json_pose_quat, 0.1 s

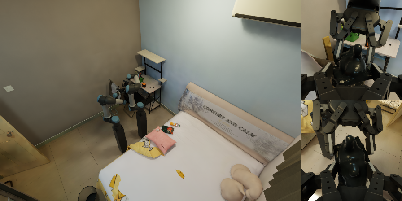R 428 -199 1073, -20 68 -70, 90 41 14, 51. L 408 -160 1072, 50 -80 -34, -85 -53 0, 67. Camera -1479 746 2666, 57 -47 -67, -65 -76 -1
{"right": {"position": [0.428, -0.199, 1.073], "rotation": [0.286, -0.478, -0.789, -0.259], "gripper": 0.051}, "left": {"position": [0.408, -0.160, 1.072], "rotation": [0.277, 0.717, -0.398, 0.502], "gripper": 0.067}}

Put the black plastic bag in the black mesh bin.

{"right": {"gripper": 0.012}, "left": {"position": [0.406, -0.159, 1.072], "rotation": [0.276, 0.717, -0.397, 0.502], "gripper": 0.027}}
